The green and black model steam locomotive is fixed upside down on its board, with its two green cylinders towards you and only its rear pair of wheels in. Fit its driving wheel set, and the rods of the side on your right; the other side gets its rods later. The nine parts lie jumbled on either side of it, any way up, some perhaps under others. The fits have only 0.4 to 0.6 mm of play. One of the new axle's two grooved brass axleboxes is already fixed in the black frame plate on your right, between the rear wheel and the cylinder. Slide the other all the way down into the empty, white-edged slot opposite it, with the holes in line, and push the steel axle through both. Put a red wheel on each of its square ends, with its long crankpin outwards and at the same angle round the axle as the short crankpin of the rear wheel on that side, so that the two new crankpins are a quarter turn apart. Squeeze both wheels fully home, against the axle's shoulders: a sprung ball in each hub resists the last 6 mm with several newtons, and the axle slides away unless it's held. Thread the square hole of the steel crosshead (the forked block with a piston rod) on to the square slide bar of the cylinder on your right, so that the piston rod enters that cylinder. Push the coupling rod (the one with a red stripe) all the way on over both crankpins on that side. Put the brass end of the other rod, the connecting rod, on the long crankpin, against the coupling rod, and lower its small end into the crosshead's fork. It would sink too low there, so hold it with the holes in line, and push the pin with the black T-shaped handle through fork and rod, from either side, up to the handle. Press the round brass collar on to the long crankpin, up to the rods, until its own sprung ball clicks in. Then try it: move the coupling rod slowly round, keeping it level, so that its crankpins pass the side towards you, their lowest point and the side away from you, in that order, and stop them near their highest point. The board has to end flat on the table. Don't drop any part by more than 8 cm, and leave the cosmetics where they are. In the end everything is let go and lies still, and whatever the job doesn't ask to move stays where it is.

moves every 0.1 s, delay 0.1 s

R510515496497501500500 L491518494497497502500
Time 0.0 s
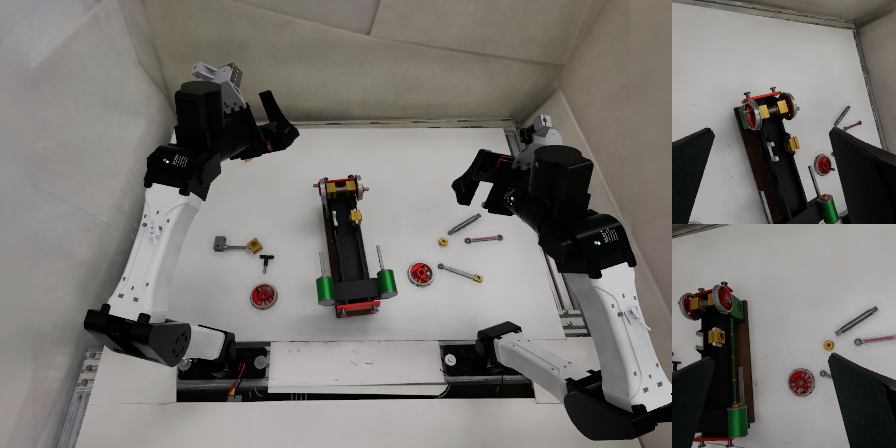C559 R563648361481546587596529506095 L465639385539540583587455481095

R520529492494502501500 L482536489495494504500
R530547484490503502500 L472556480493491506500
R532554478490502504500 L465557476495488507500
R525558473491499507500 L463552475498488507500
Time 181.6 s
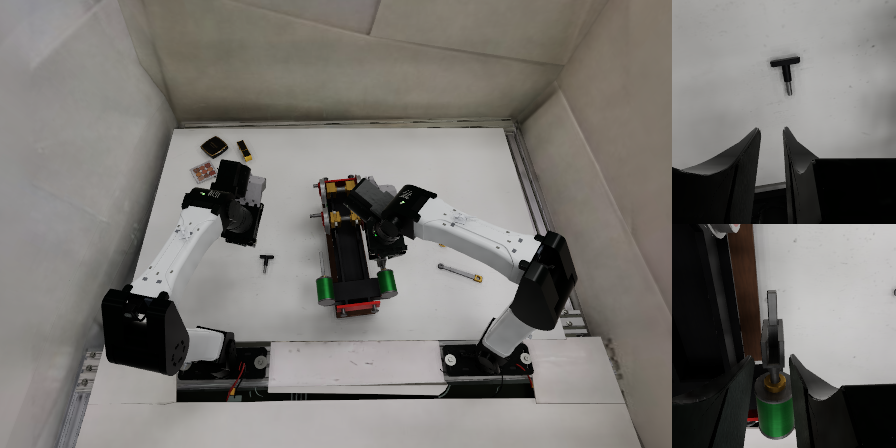C559 R522700350496594533599499514030 L444703359507592537598500480019

R562465504498522502500
R570484507495535504500
R566502505493543506500
R556521501490547507500
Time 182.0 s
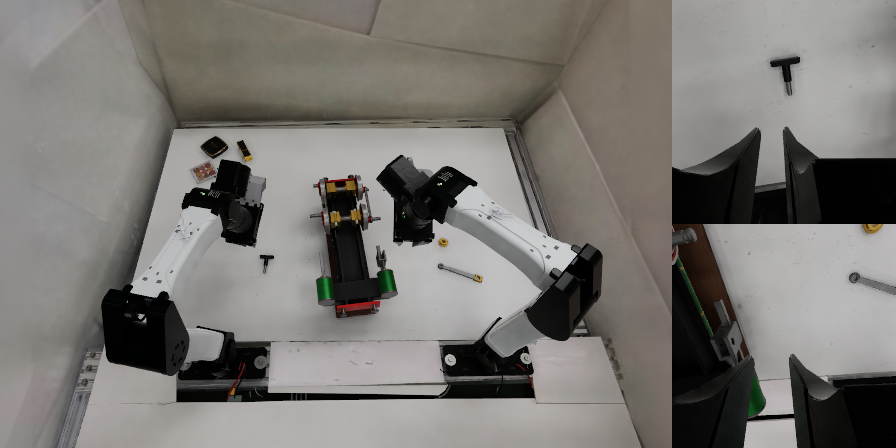C559 R538693355501594534599502490030 L444703359507592537598500480019

R548528501490550508500
R542528502493552509500
R538525504496553510500
R537523503499554510500
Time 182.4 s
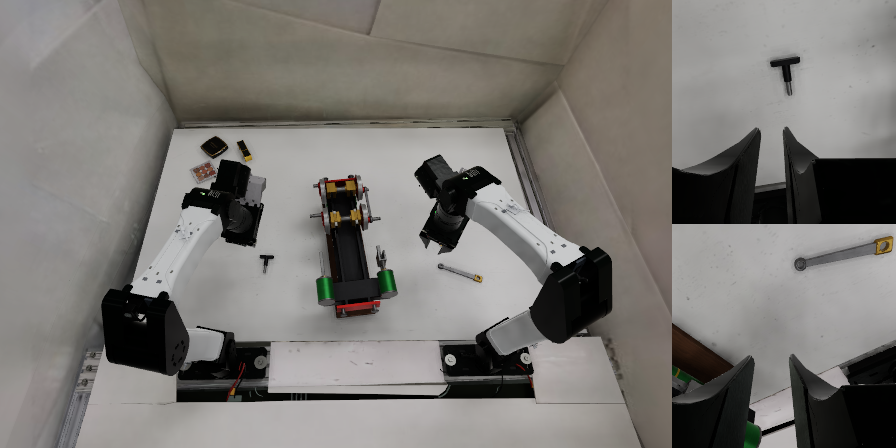C559 R557705356514597517578500437030 L444703359507592537598500480019

R537523502500554509500
R537523499500555508500
R536524497500555507500
R536524493500555507500
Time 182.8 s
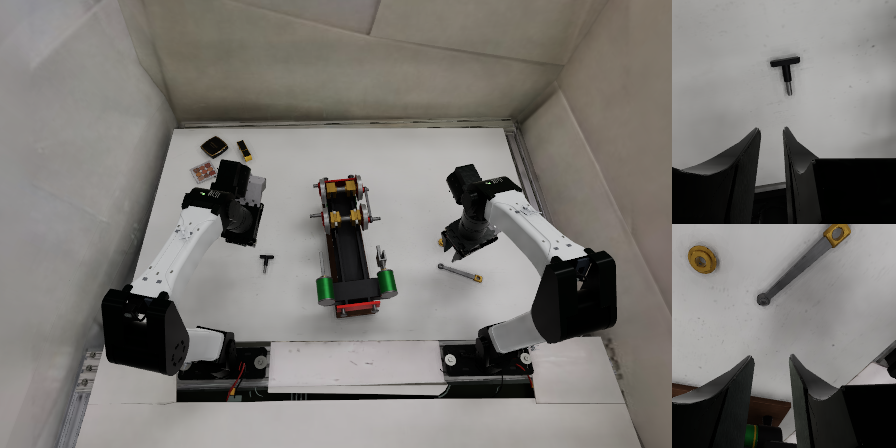C559 R571715355516599506533500406030 L444703359507592537598500480019

R536524490500555506500
R532521488501552505500
R528518488501548504500
R515510492502532503500
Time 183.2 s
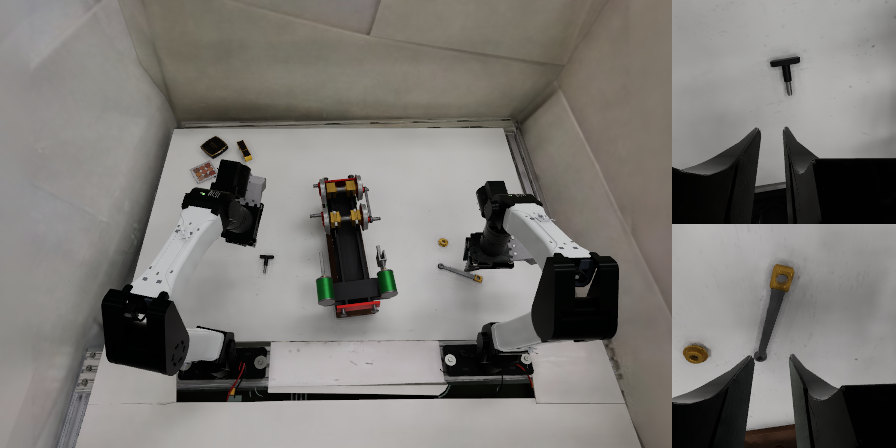C559 R582723352514599497487499401030 L444703359507592537598500480019

R506502497502519503500
R499496501502508502500
R498494501502504502500
R497495499
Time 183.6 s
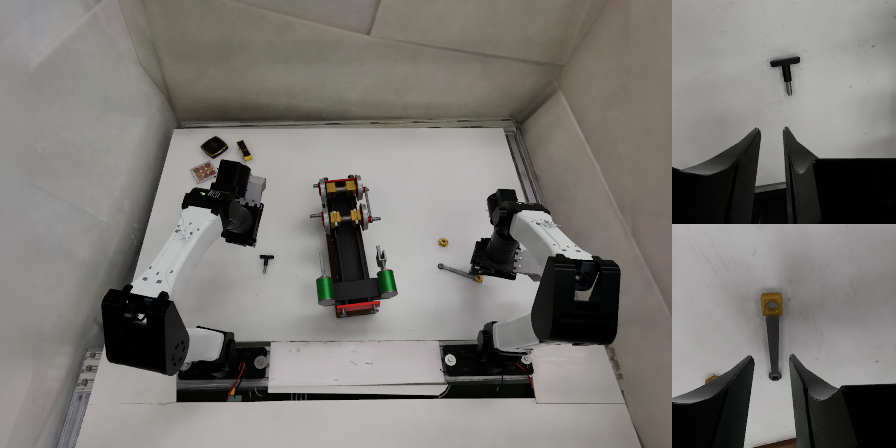C559 R585726351513599495466500406030 L444703359507592537598500480019

R497495498
R498495497
R498497497
R499498496
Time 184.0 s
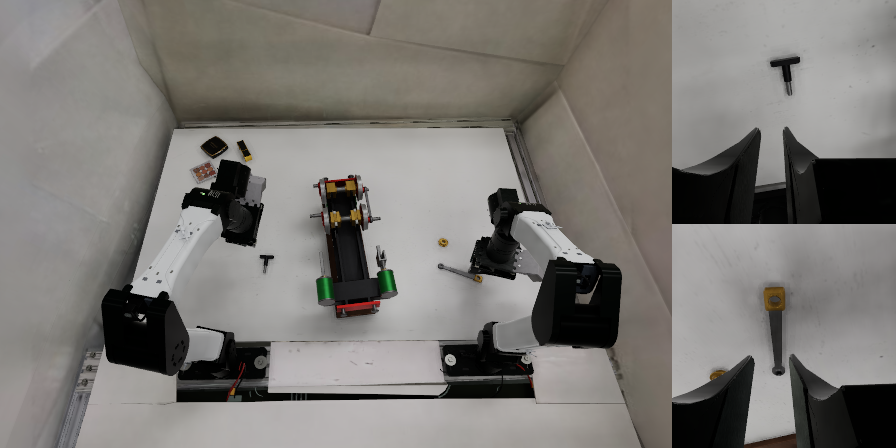C559 R585725351512599497465502406030 L444703359507592537598500480019

R500500496
R500500497
hold
hold
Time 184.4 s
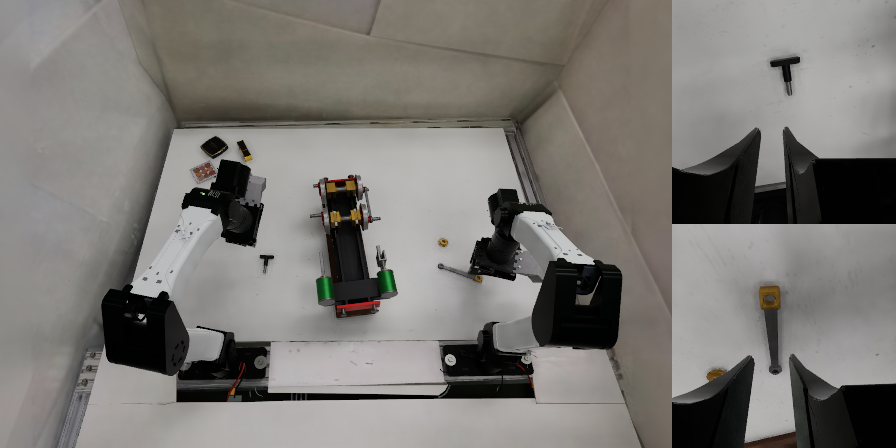C559 R585725350511599496465500406030 L444703359507592537598500480019

hold
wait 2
R503512501
R505525501499500499500
R505530501
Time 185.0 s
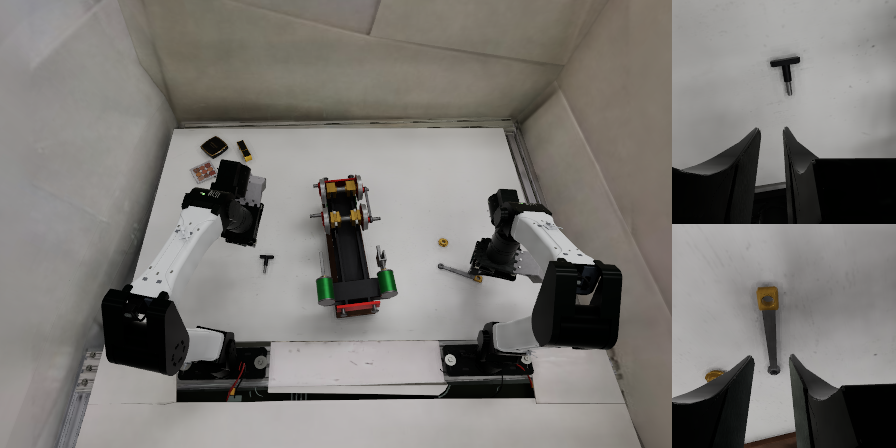C559 R585726350511599496464500407030 L444703359507592537598500480019

R504531501
R504524504
R504519506503499499500
R503514504
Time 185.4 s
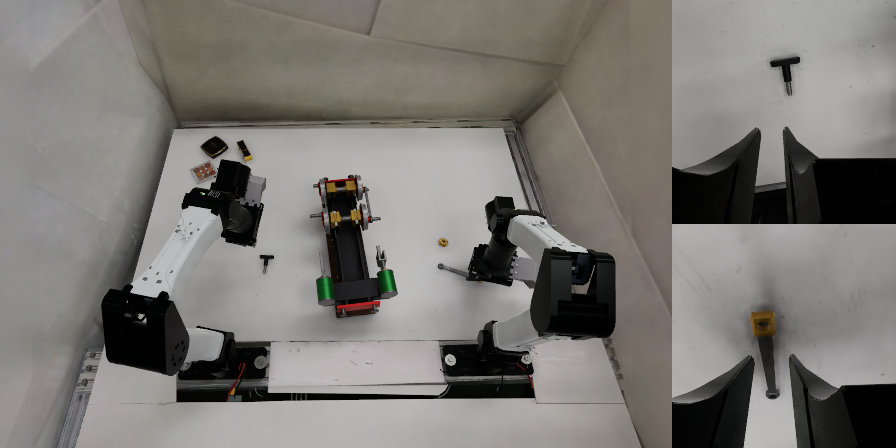C559 R585733349511599493463498407030 L444703359507592537598500480019

R502510503
R502507502
R502506500
R501506499
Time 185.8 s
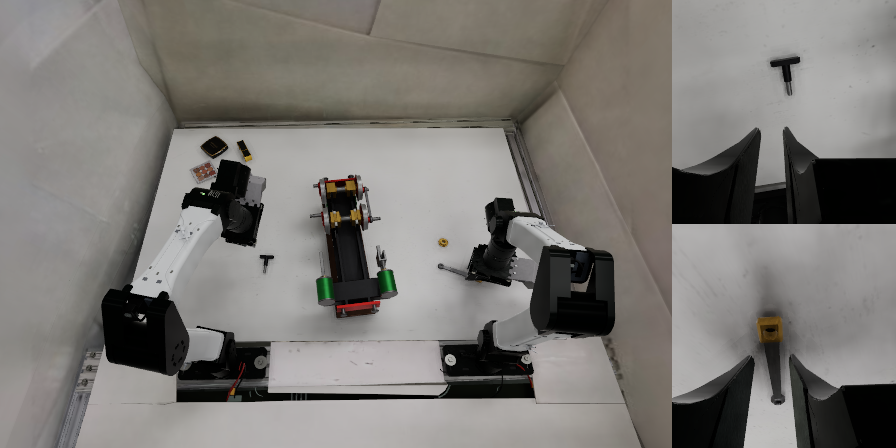C559 R586734351511599495463500407030 L444703359507592537598500480019

R501506499
R501506498
R501504499
R501502500
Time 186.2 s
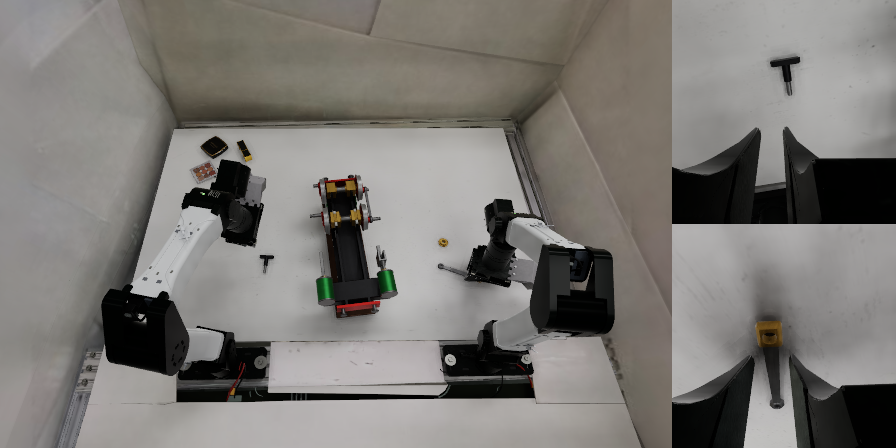C559 R586735350511599495464499407030 L444703359507592537598500480019

hold
hold
R501500500500500499470
R501500499500500499470
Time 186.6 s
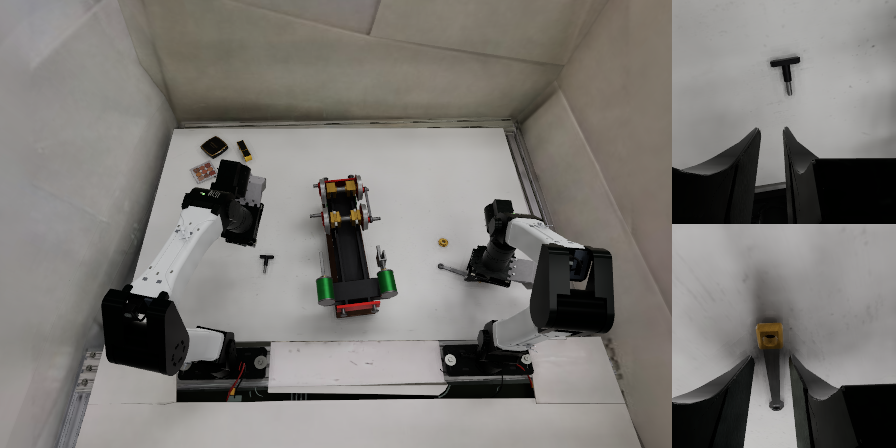C559 R586736350511599495465500406025 L444703359507592537598500480019

R501500499500500499481
R501500499499500499490
R501500499499500499490
R501500499500500499490
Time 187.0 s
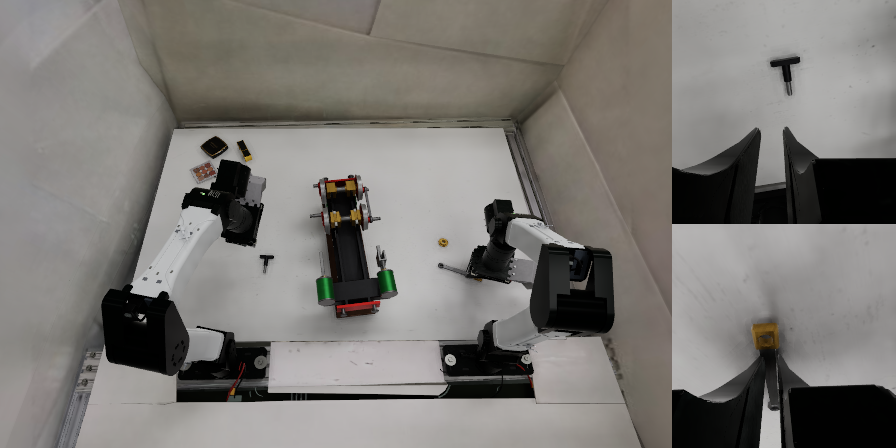C559 R586736350511599496465500406011 L444703359507592537598500480019

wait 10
R501490499
R501480499
R500471500
R497463504
R488459519506499507490
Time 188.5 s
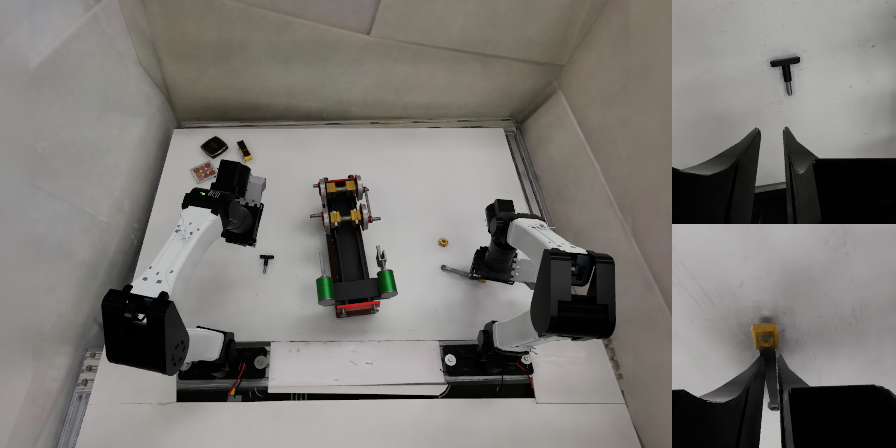C559 R587732349514599494465500406011 L444703359507592537598500480019

R480458528510497512490
R465466545518493520490
R450473561525488528490
R438477573531482533490
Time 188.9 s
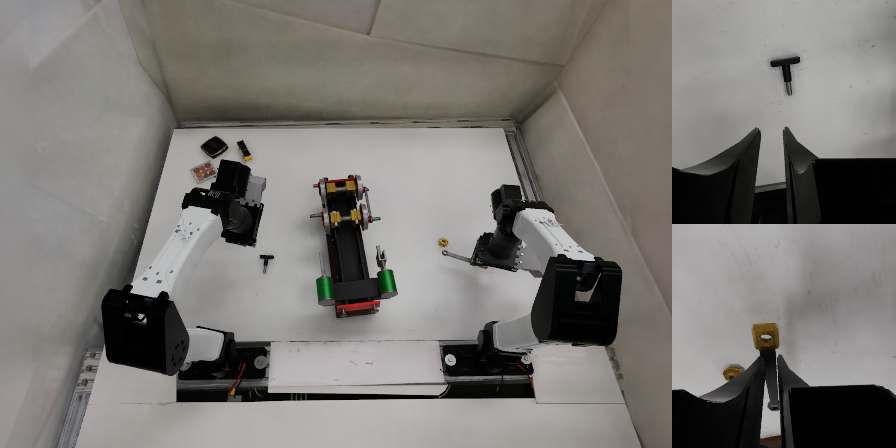C559 R585724356510600502466505406011 L444703359507592537598500480019

R430475584537478536490
R429472585540476537490
R429467583542475537490
R438464568538476532490
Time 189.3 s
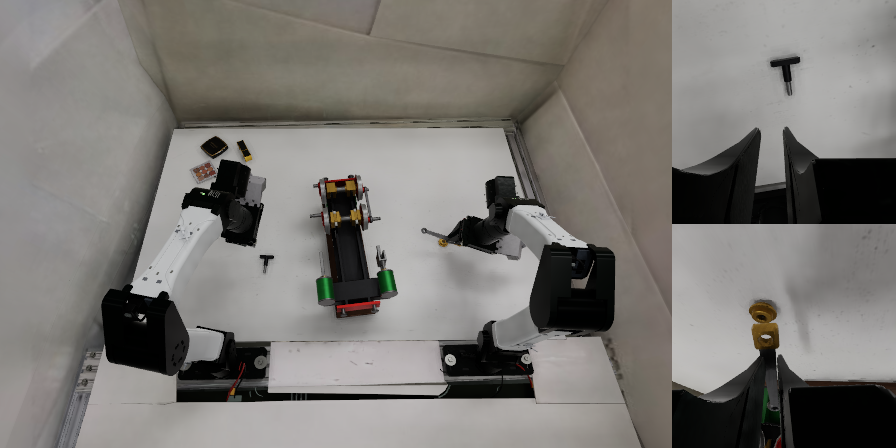C559 R569723376479593529476524406011 L444703359507592537598500480019

R445464552533477528490
R452463537529478524490
R456463529527479522490
R458464522526479520490
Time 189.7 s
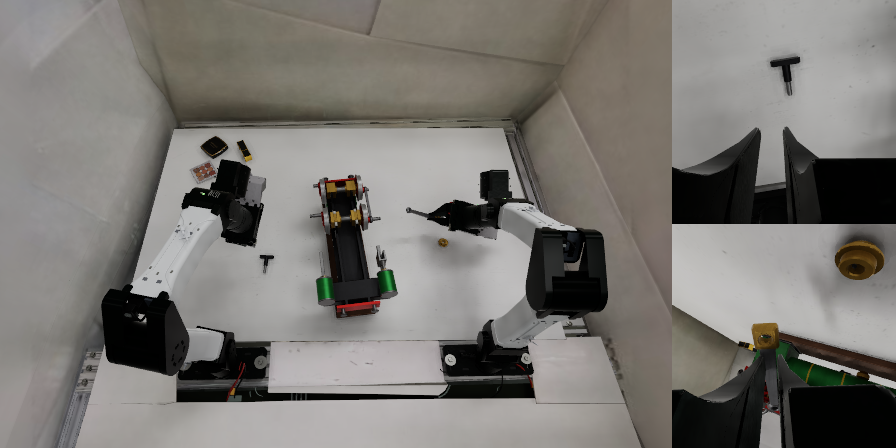C559 R560719387460581543483539410011 L444703359507592537598500480019

R459464518525478519490
R461464514526477519490
R462463512526477519490
R463463507526476518490
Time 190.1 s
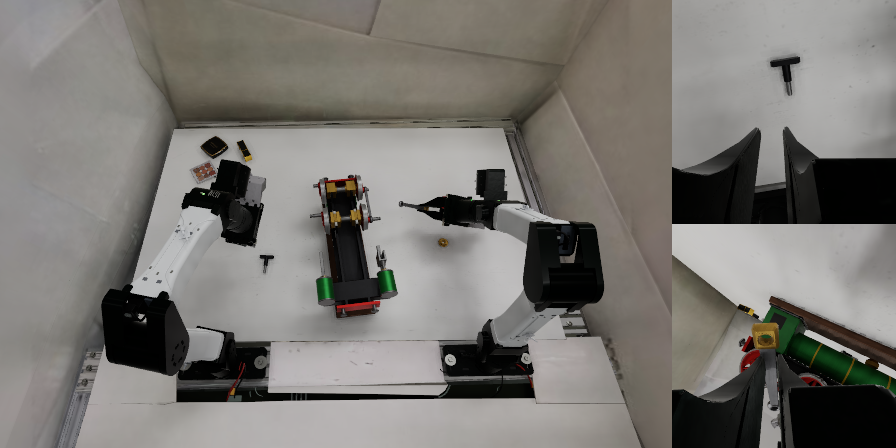C559 R553715391445568549488551415011 L444703359507592537598500480019

R463462504526476517490
R464461500527475517490
R466461497527474516490
R468463492526474516490
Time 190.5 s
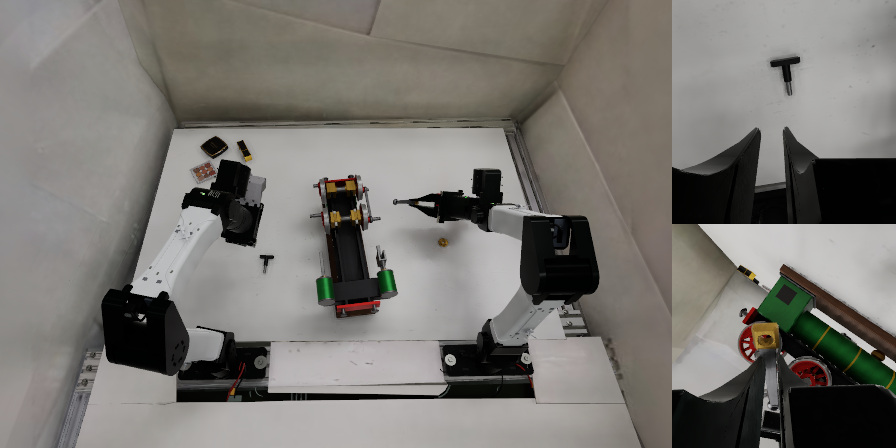C559 R545711393431552550493564424011 L444703359507592537598500480019

R470463489527473515490
R469463483530470516490
R469463477532467516490
R468463464538460518490
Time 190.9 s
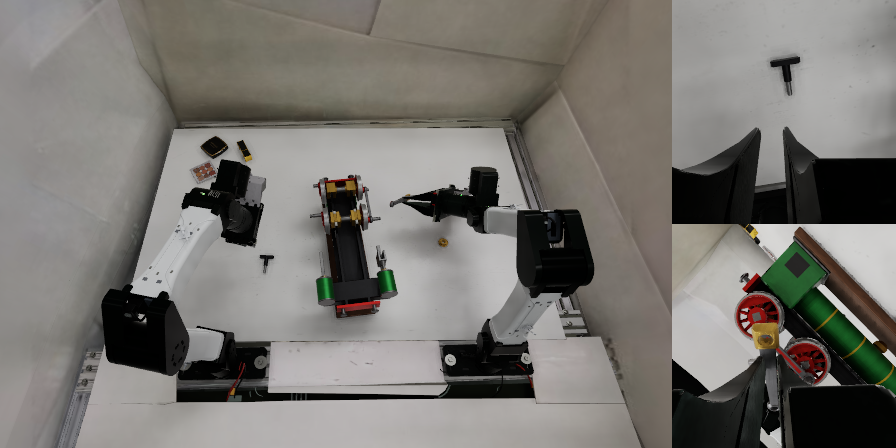C559 R540707392421539547497574433011 L444703359507592537598500480019

R469463452544454518490
R474469445546453517490
R480475441545453515490
R485484449538462512490
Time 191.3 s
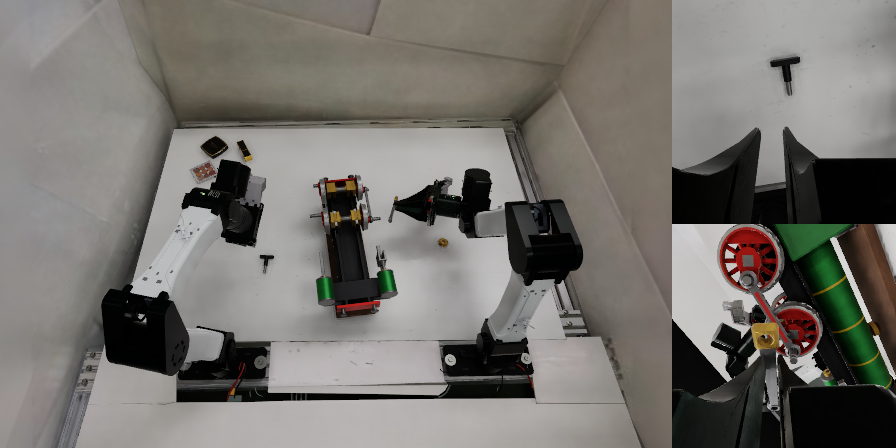C559 R532702383404514525503591459011 L444703359507592537598500480019

R487492458531469509490
R488500468523477506490
R487504476516483504490
R491501481512486504490
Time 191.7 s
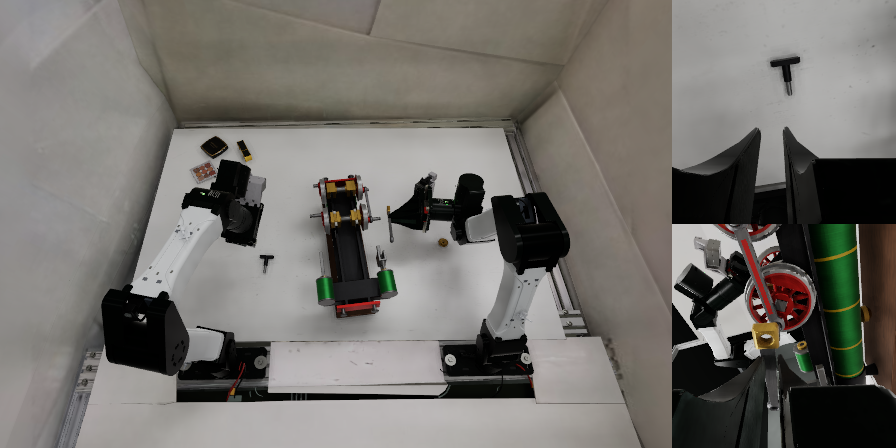C559 R529703376401506511503597475011 L444703359507592537598500480019

R495498484511488503490
R498494486509489503490
R500492487508490502490
R500492487508490502490
